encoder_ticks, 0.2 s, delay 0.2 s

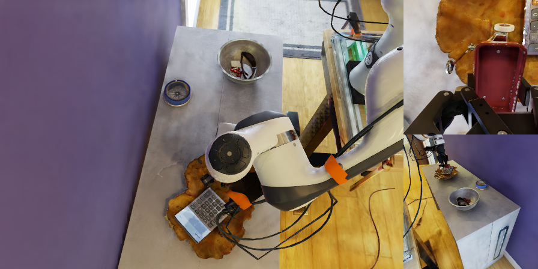R joints 83 50 -50 -98 28 118 76, 485 376 127, -4 -28 -96, 77 61 -21, 51. Camera 531 664 899, 3 -45 -89, -100 -8 0
2992,2617,1484,938,2366,3394,2916,51

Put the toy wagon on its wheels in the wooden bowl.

2977,2645,1491,983,2381,3354,2966,10
